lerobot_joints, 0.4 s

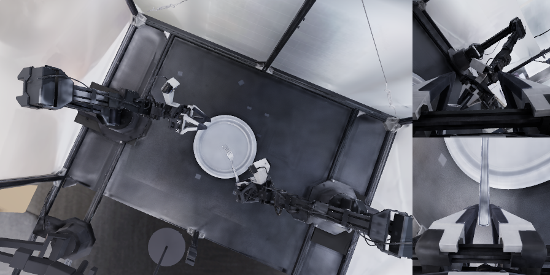R joints 9 1 42 -9 15 69, -62 -74 71, -8 54 -83, 60 -64 -48, 14. L joints 22 -20 71 20 -56 -70, 84 129 236, 12 -99 7, -53 -1 85, 59. Camera -22 85 1027, 8 3 -100, 39 -92 0
{"right_j1.pos": 8.8, "right_j2.pos": 0.6, "right_j3.pos": 42.4, "right_j4.pos": -8.6, "right_j5.pos": 14.6, "right_j6.pos": 69.2, "right_grip.pos": 22, "left_j1.pos": 22.1, "left_j2.pos": -20.5, "left_j3.pos": 71.4, "left_j4.pos": 19.9, "left_j5.pos": -56.5, "left_j6.pos": -70.3, "left_grip.pos": 98}

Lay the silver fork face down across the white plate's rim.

{"right_j1.pos": 12.0, "right_j2.pos": 8.0, "right_j3.pos": 31.7, "right_j4.pos": -12.9, "right_j5.pos": 32.9, "right_j6.pos": 72.8, "right_grip.pos": 0, "left_j1.pos": 22.0, "left_j2.pos": -20.0, "left_j3.pos": 71.6, "left_j4.pos": 19.6, "left_j5.pos": -56.7, "left_j6.pos": -69.9, "left_grip.pos": 100}
